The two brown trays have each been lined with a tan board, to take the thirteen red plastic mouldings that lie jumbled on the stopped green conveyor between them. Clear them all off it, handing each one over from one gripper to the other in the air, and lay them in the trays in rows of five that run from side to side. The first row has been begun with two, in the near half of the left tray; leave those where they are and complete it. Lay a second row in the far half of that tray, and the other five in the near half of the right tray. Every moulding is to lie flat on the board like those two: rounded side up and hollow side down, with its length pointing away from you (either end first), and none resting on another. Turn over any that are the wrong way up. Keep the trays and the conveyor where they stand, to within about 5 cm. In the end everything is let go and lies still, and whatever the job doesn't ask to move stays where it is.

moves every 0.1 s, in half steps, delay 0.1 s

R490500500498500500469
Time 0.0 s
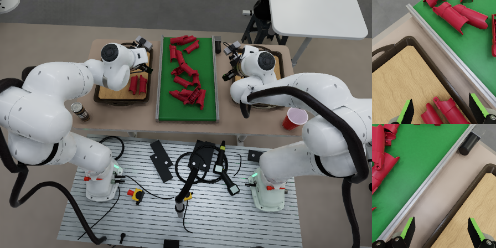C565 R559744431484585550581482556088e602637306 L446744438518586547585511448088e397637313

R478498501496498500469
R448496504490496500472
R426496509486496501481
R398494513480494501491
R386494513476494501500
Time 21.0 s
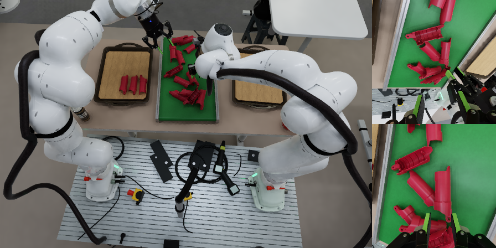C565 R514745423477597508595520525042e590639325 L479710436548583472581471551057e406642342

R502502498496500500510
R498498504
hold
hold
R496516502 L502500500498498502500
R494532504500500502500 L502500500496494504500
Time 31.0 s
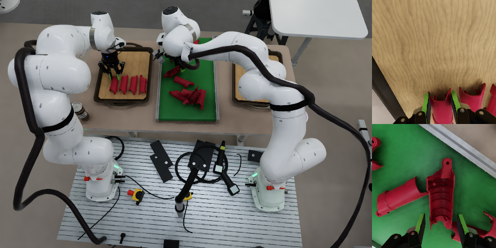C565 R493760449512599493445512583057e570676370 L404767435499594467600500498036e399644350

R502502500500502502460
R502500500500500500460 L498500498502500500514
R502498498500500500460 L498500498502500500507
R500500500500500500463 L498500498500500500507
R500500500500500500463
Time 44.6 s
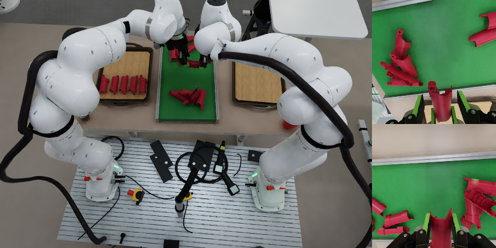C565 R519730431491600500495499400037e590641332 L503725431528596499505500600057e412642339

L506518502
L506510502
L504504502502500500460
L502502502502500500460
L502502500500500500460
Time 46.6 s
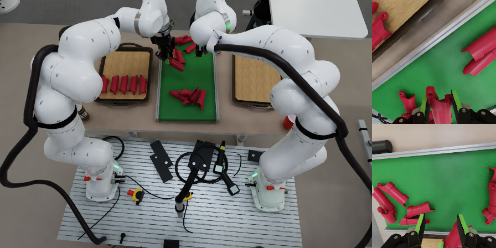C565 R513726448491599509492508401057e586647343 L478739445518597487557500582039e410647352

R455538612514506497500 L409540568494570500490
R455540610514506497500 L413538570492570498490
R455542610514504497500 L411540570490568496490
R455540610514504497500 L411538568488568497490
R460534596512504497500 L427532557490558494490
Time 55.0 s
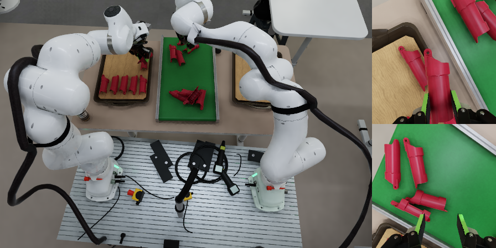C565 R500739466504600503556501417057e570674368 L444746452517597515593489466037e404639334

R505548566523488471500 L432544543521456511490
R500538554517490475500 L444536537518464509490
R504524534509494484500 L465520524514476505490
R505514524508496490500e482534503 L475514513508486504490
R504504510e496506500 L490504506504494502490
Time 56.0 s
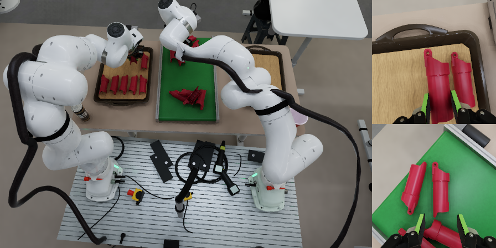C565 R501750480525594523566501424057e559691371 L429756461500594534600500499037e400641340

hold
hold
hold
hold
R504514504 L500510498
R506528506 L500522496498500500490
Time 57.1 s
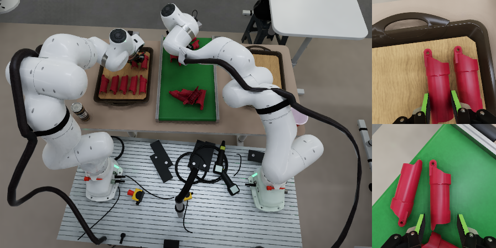C565 R503761482525594522565501424057e560691373 L429765460500594533600500499037e399643346

R500514504 L500510500
R500506502500498500460
R500502502500498500460
R500500502500498500460 L500500500500500500514
R502500500500500500460 L498500500500500500507
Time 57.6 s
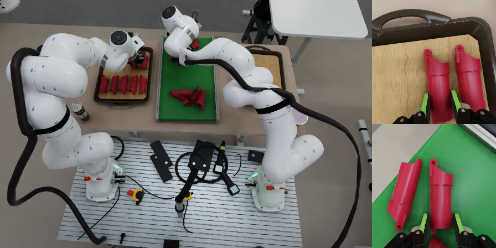C565 R503764483524594522566501425041e561692373 L429767460500594533600501499037e398643347

R500500500500500500464 L498500500500500500507
R500500500500500500464
R500486500500500500464
R500472500
R498452492500496500490
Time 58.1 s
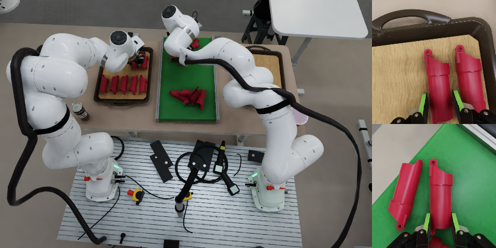C565 R503762483524594523566501425036e561690372 L428767460500594533600501499044e398643347

R495442484500494500490
R490440456498476500490 L500484500
R489444436498460500490 L500468500
R486452413500446502490 L508444494496498500513
R490456402502438500490 L515434487492494498513
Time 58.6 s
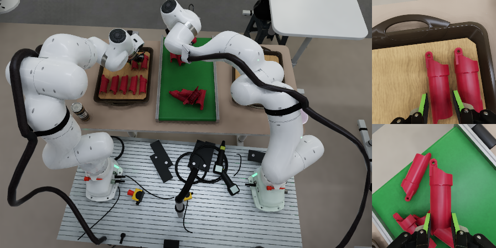C565 R500747474518595527581501441036e566674365 L429763461500594533600500499045e399642344

R485464397504436500490 L549420476484488491511
R487466396506436498490 L573414467475484485500
R487468398508436498490 L596410456467482481500
R487468400510436498490 L598408454463478482500
R485468401512438495490 L600412453461476484500
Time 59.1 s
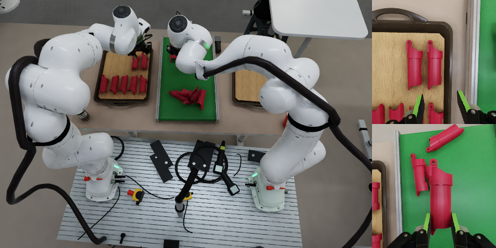C565 R494737447501592538600500498036e580649345 L445742452508598516599490514057e404639335

R488468402514440493490 L604414455461476486500
R488472416514450493490 L608416455461476486500
R491476432514458495490 L604416455459476488500
R496486460510472496490 L590424460464480492500
R497492474504484498490 L579432468468484493500
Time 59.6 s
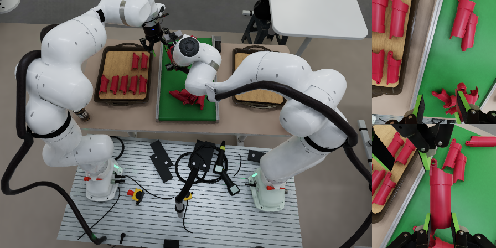C565 R490729426486587546590491543036e587640326 L472720440520597485591487539057e405642342

R500496492 L551456480480488495500
L531472487486492499500
L510488494494496500500
L504496498
hold
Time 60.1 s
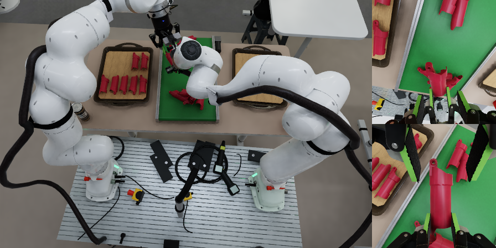C565 R490728424485587547588490547036e588639323 L482711436525593473587491548057e406645349

hold
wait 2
L502514496500500502500
L506530494500500504500
L512548489
L514554489500500504500
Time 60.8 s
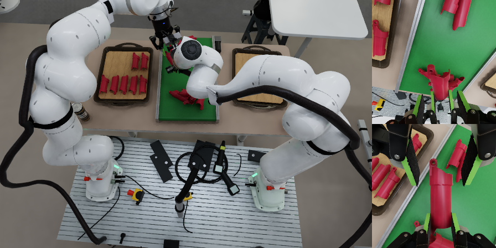C565 R490728424485587547588490547036e588639323 L483715435524593472588492547057e406645349

L510548490
L508536492
L506520496
L504512496
L502504498502500500460
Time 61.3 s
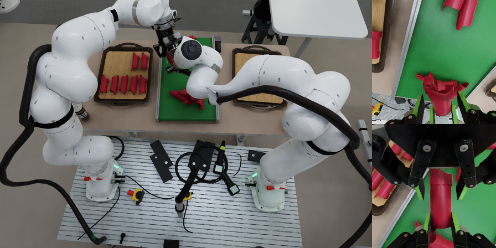C565 R490728424485587547588490547036e588639323 L485725433522593472588493547057e407645350

L500502498502498500460
L500500500500498500460
L500500500500500500460
L498500500500500500461
L498500500500500500461
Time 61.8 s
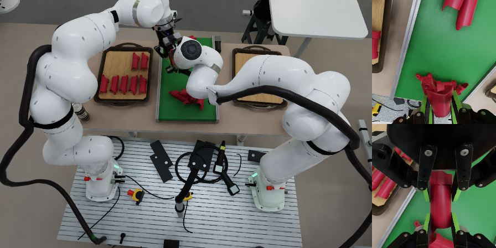C565 R490728424485587546588490547036e588639323 L485725432522594473588493548039e407645349

R500500500500500500521 L498500500500500500461
R500500500500500500521
R502490494500500500521 L493498512
R503478488500500500515 L487496525
R505468484500502500506 L469504533498504502490
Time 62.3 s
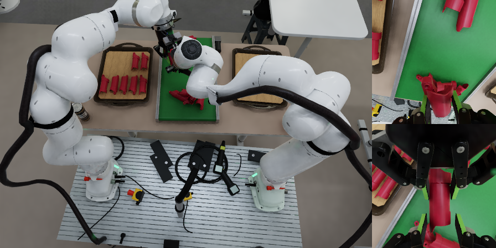C565 R490727424485587547588490547054e588639323 L484725434523594473588493548039e407645350

R507468484 L455516534496508502490
R499492512500506492500 L424534541494516502490
R490512537499512488500 L402542548494522502490
R471538573501520482500 L384552553492526502490
R466550594503524482500 L384554553492526502490
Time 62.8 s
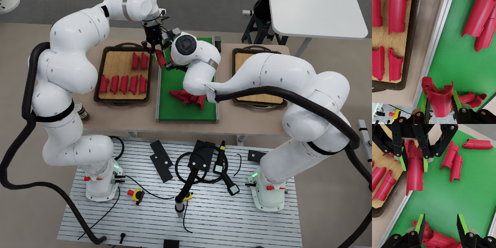C565 R491724426493588547590485541057e586641325 L465733444517593467593496536039e403650359

R463558606505528478500 L384554551490526502490
R459558608507526478500 L382552553490526502490
R461558608509526478500 L380554553490526502490
R461558608509526480500 L382554553490526502490
R468550594509522482500 L396548547490524500490
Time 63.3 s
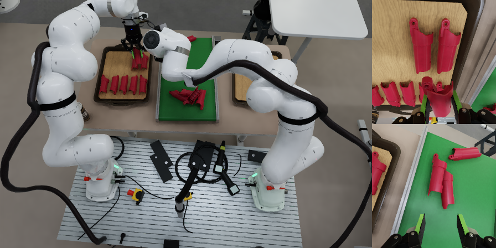C565 R483739450518585550592468521057e570658352 L437746456507590457599499515039e398659372

R469540577507518484500 L408542544490522500490
R480522551506512490500 L437526529492514500490
R488510535504508494500 L463514520496508500490
R495502516 L488502509
R498500504 L496500504
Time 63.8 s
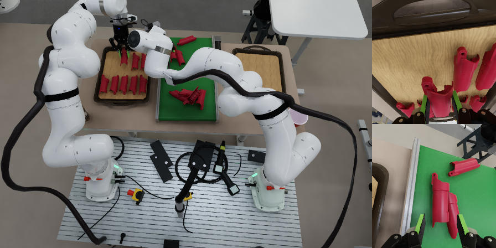C565 R478749467536579550590456505057e551685362 L416756464500586450600499500039e394672383

hold
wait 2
R504502498494502506500 L502512502
R508502496491504512500 L502524504502500504490
R518514493481506523500 L502538504
R524524491475508531500 L502544504502500504490
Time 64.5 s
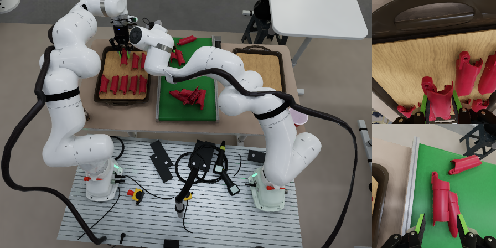C565 R479749466532583546592461505057e552685363 L416759465499587450600501499039e394673383

R522538497481506523500 L502538502
R516542503490504510500 L500532502
R500544498 L500518502
R498534502 L500510502
R504516510 L502504502
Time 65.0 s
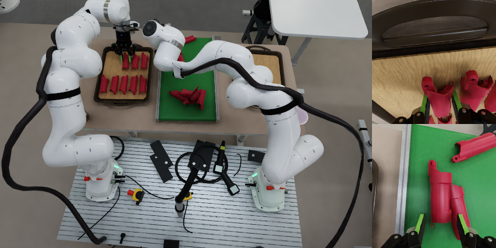C565 R483758466523591534596474504057e560681367 L416767465498587451600502499039e395674384

R504512506
R500506502500500502460 L498500502500500500514
R498502502500500502460 L498500502500500500507
R498500502500500500460 L498500500500500500507
R498502500500500500460
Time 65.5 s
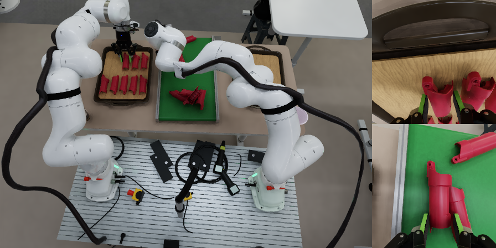C565 R484760467523591535596474504041e560682367 L415767465498587451600502499045e395674384

R498502500500500500464 L500486500
R498502502500500500464 L500472500
R498490500500500500464 L508448496500498500511
R498478500 L516436491502494500511
R498456494500498500490 L545426478504484496509
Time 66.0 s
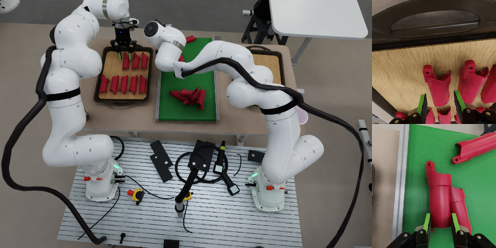C565 R483759467523591535597474504036e560681367 L416760465498587451600502500052e395672383

R497444488498496502490 L566424465506476494500
R505438468490488508490 L590422452506468492500
R514440451485480513490 L598424450508466492500
R525438429479468523490 L604426447506464490500
R526438413477460529490 L602428445506462490500
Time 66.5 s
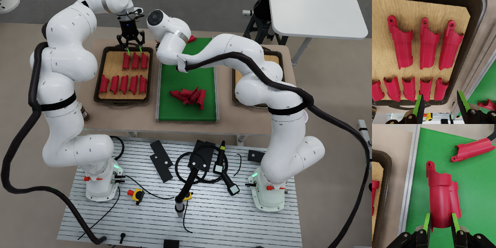C565 R483744460512595530597482517036e568670363 L437740456514589457597496525057e398658370

R532444402477458533490 L604430447501462488500
R534448402479456533490 L604430447501462488500
R530454405484456535490 L606430449499462486500
R528454409488460537490 L604430447497462486500
R525462425491468530490 L588438454495468488500
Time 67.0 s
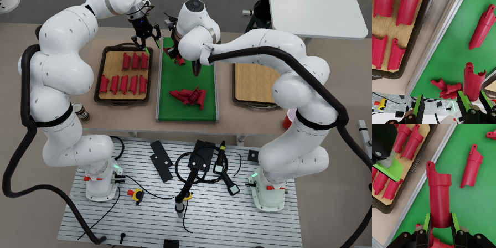C565 R489730439479597513585512551036e588649349 L461722445535588467584487553057e401646353

R519470437493474524490 L574448463498474490500
R510480459497482516490 L549468478498482492500
R511490473497490512490 L531482483498488494500
R505498488498496504490 L512494493
R504500496 L504498498
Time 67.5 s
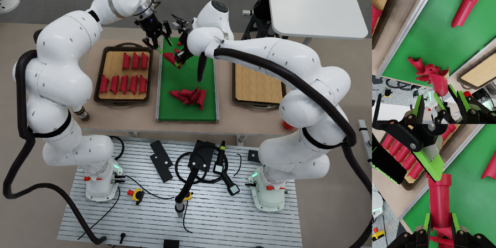C565 R493723426459591501569530566036e590641331 L478710436548583473569483570057e404642342

hold
hold
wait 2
L508514494502500502500
L516528489502498502500
L525544485504498504500
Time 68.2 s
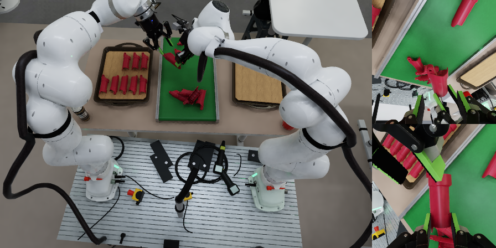C565 R493723426459591501568530566036e590641330 L479712435548584473569483570057e404641342

L527550483
L523542487
L518534491
L512520497
L510514498
